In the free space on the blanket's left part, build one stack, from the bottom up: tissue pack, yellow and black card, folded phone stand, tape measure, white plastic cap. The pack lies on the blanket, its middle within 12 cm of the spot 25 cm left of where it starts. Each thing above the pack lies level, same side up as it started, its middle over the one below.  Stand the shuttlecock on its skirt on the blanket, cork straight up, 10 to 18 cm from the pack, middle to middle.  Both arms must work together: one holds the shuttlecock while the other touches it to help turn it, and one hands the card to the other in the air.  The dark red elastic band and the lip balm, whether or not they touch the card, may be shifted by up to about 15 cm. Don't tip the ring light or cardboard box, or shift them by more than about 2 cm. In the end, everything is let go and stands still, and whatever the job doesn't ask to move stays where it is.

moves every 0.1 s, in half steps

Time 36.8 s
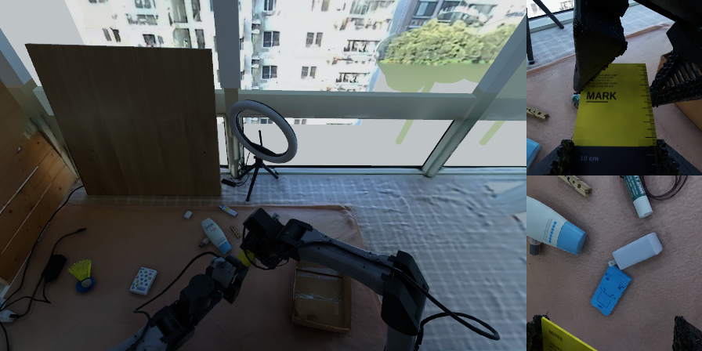C547 R498690347461586532580549466072 L488685335555531578582500442049

R568468461492470516500 L250570550484450526500
R586486448487470507460 L231582535477436526500
R542474463494468524460 L307548485483478511500
R499458468501464541460 L370526455489510499500
R480446474505464550474 L388512446494520495500
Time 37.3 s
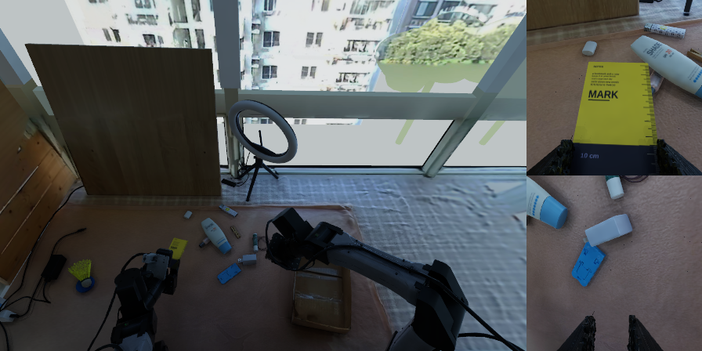C547 R511691340452586519581552472015 L432696339510545589599505487049

R470436475511464557484 L400496445499526493500
R465430477513466561500 L404486450505528491500
R464428474513466561500 L423496457510528494500
R463424476515466562505 L441512462513524496500
R465422477515466562505 L483528477513522496500
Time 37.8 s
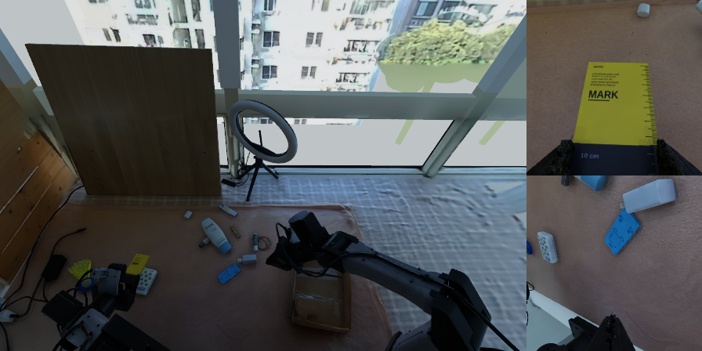C547 R509688336431571511569570481002 L407700330511550586599499488049

R468422474518466561500 L505534491514518498500
R470422475517468558500 L515540501513512498500
R474422477519470555500 L514546503513506498500
R476422481519474550500 L515546501511504497500
R481424481518476548500 L512536504511504497500
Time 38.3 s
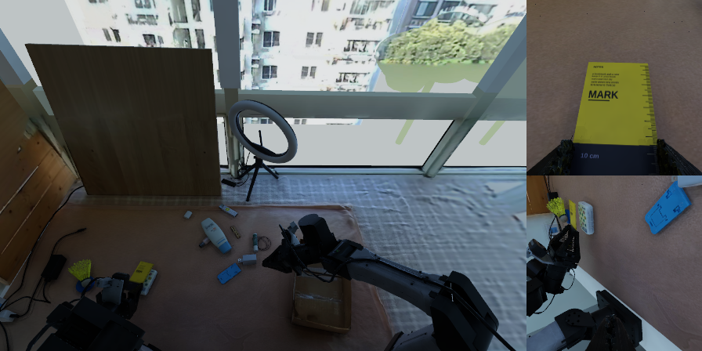C547 R505684332414551501550586489002 L406712328516548586599498483049

R483428480516480542500 L506528505512504499500
R487432482515482537500 L509528505510504498500
R491436486514486530500 L512516502509504496500
R494442490514490525500 L515504501509504496500
R497448492512492520500 L515494501509504496500
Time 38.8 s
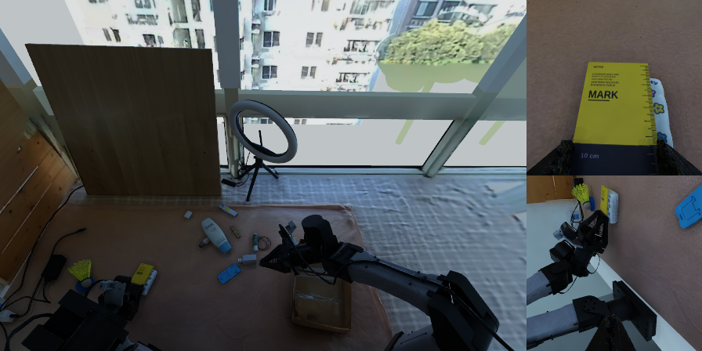C547 R504680331409541497541591494002 L405717329515548587599501483049

R498454490511492517500 L518496500508504493500
R500456491512494515500 L521498499507504490500
R499462493511494513500 L522498498507504490500
R500476496507496508500 L520498497505502491500
R498492499 L513498498504502493500
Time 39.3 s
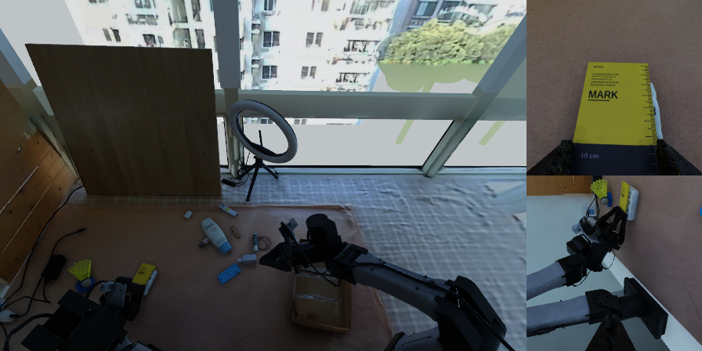C547 R503674330406534496534594499002 L407717329516545588598499482049

L507498499
hold
R500506500
R502506501
R502506501
R500504500
R500504500
R500504500
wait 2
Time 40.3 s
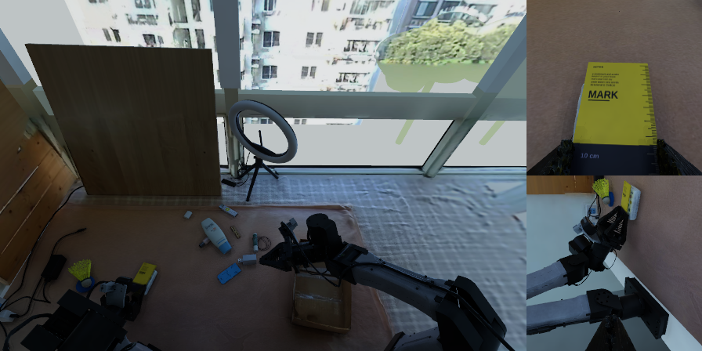C547 R503674330406534496534594500002 L407716329517544588598498481049

hold
hold
hold
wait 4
L497500501499500502523
L497500501499500502523
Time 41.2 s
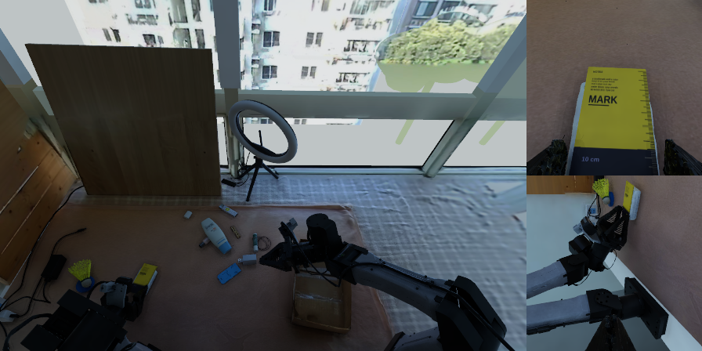C547 R503674330406534496534594500002 L407716329518544588598498481065

L497500501499500502513
hold
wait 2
L497484501496492500500
L497470501489486499500
L496444500481474497500
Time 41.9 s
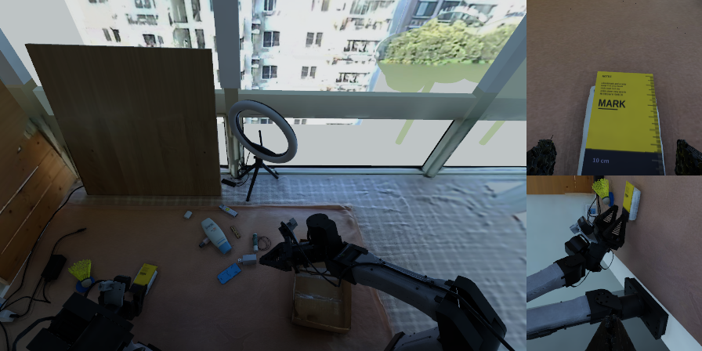C547 R503674330406534496534594500002 L406715329515545588599500484071

L498432499473464491500
L479444493465450481481
L451462490457440475481
L407488488451430472490
L384504484448426475500
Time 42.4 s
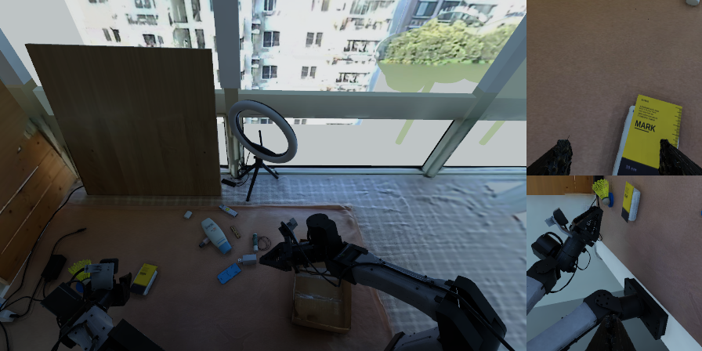C547 R503674330406534496534594500002 L397701329493562578599497512053

L372514482449424478500
L368518481448424482500
L379512482455430488500
L390508481459436492500
L414506482467448494500
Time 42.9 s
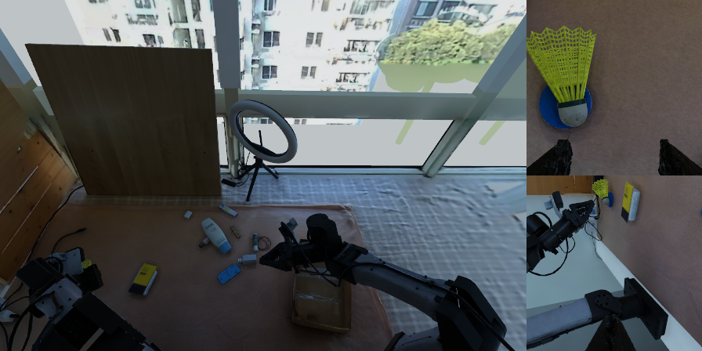C547 R503674330406534496534594500002 L374702328475583551587496549053

L431504484472456497500
L457504487480470499500
L476502490488480501500
L488500494495486502500
L491498500496490503500
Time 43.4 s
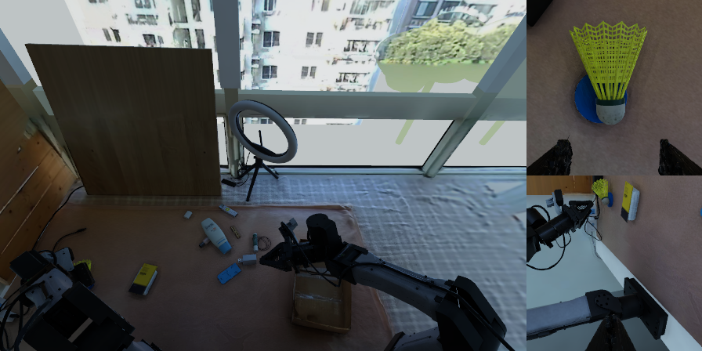C547 R503674330406534496534594500002 L368703325472588539580499560053

L490496502498490504500
L489496503500492504500
L488494505500494504500
L488494505502496505500
L490494506
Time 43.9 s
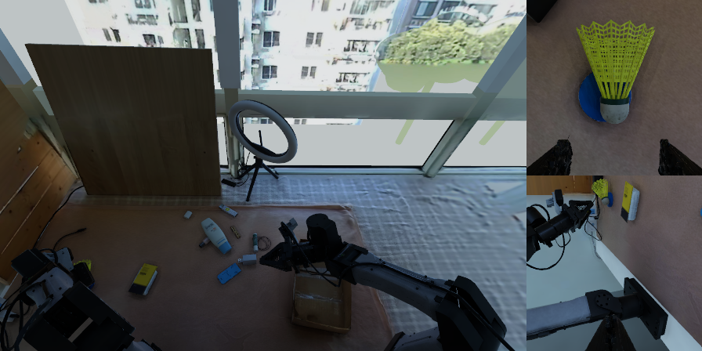C547 R503674330406534496534594500002 L368703325471588537578500563053

L493496505
L494496503
L495496504
hold
hold
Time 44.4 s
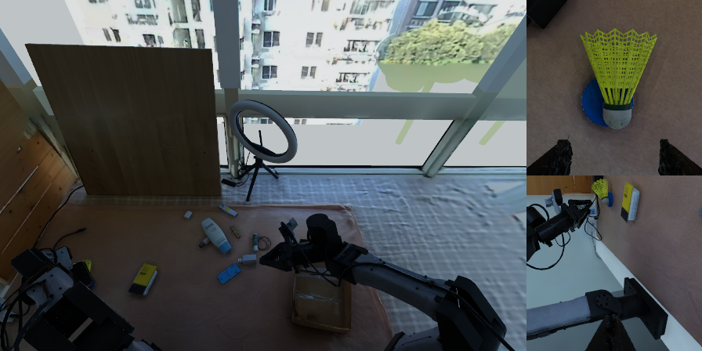C547 R503674330406534496534594500002 L367703326469587537577501563053

hold
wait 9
L499516506
L494532512
L489552521
L486570522497498496500
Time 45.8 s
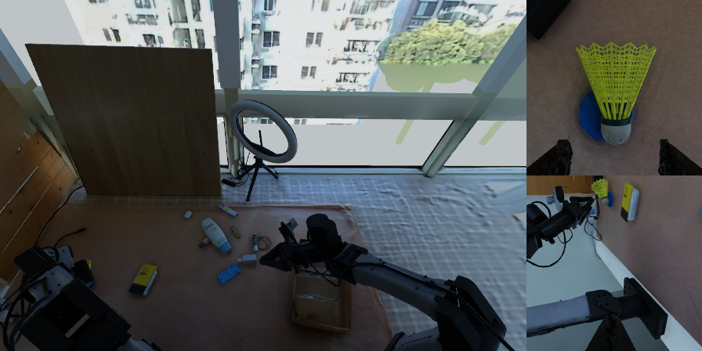C547 R503674330406534496534594500002 L365706329469587538578501562053

L490572515
L492564507
L495548502
L496540498
L497538496
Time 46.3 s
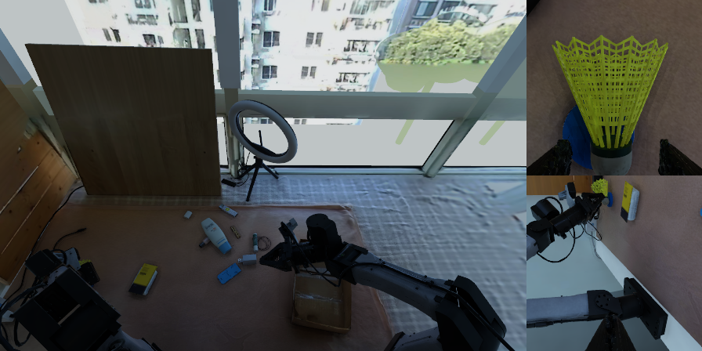C547 R503674330406534496534594500002 L364715331469587539579500562053

L500540496
L503534495
L504526493
L504518493
L504518493
